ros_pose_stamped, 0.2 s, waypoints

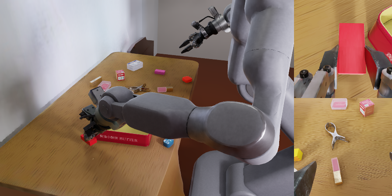R 290 -326 210, 76 24 -60, 27 -96 -4, 88. L 521 251 46, 56 -29 -78, -46 -89 0, 30. Camera 121 877 643, 24 -83 -51, -96 -28 0
right_pose: {position: {x: 0.2898, y: -0.3262, z: 0.2096}, orientation: {x: -0.888, y: -0.111, z: -0.439, w: 0.079}}
right_gripper: {position: 0.0882}
left_pose: {position: {x: 0.5215, y: 0.2508, z: 0.0461}, orientation: {x: 0.916, y: -0.222, z: 0.325, w: 0.079}}
left_gripper: {position: 0.0295}

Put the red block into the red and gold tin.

left_pose: {position: {x: 0.5252, y: 0.2328, z: 0.1041}, orientation: {x: 0.914, y: -0.217, z: 0.336, w: 0.076}}
left_gripper: {position: 0.0154}
